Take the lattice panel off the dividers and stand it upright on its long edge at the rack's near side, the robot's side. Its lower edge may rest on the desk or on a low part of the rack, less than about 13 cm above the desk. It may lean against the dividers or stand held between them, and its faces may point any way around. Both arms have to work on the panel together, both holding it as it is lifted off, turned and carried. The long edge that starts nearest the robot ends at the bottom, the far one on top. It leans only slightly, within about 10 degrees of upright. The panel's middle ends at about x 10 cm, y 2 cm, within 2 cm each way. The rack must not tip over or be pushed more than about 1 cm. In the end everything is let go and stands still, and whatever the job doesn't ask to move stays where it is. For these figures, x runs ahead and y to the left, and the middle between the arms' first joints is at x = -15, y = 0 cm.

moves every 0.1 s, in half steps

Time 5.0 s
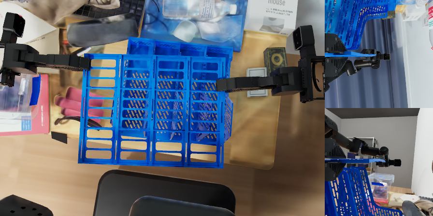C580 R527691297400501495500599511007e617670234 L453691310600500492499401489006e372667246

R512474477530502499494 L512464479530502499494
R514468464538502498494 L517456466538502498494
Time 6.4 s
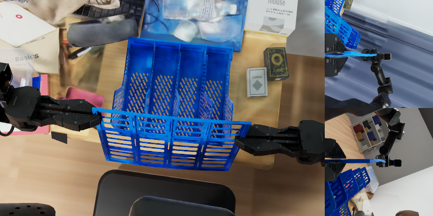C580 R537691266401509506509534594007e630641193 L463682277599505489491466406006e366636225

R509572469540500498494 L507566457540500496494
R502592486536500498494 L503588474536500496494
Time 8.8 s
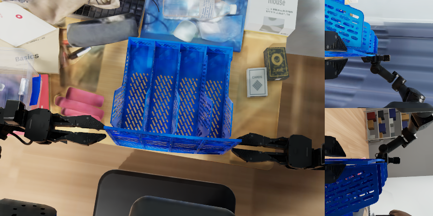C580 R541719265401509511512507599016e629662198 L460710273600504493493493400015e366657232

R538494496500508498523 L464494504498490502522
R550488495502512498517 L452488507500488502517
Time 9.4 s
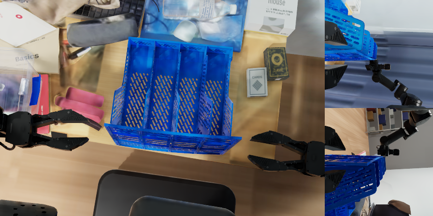C580 R550716264402510519520506598040e630655195 L451707274600505501501493400038e365651230

hold
hold
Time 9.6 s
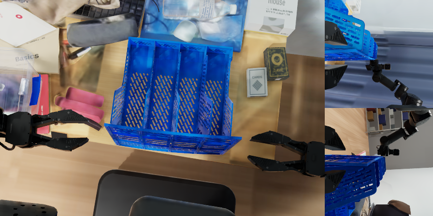C580 R550716264402510519520506598040e630655195 L451707274600505501501493400039e365651230

hold
hold
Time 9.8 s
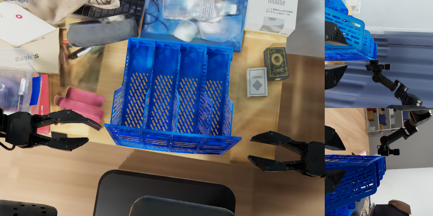C580 R550716264402510519520506598040e630655195 L451707274600505501501493400039e365651230

hold
hold
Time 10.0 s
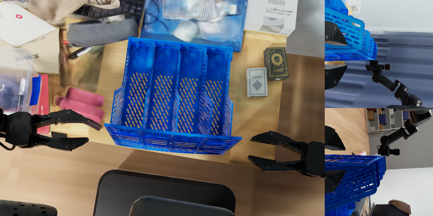C580 R550716264402510519520506598040e630655195 L451707274600505501501493400039e365651230

hold
hold
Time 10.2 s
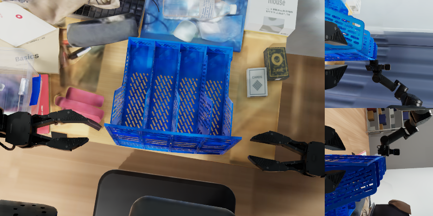C580 R550716264402510519520506598040e630655195 L451707274600505501501493400039e365651230

hold
hold
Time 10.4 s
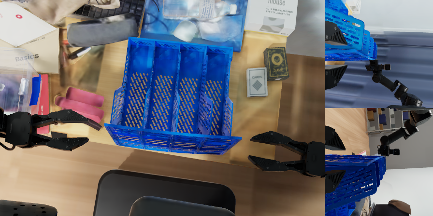C580 R550716264402510519520506598040e630655195 L451707274600505501501493400039e365651230

hold
hold
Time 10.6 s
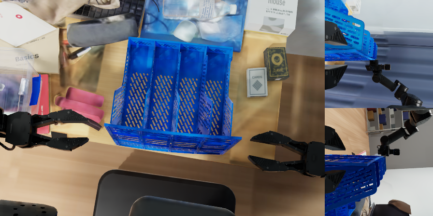C580 R550716264402510519520506598040e630655195 L451707274600505501501493400039e365651230

done
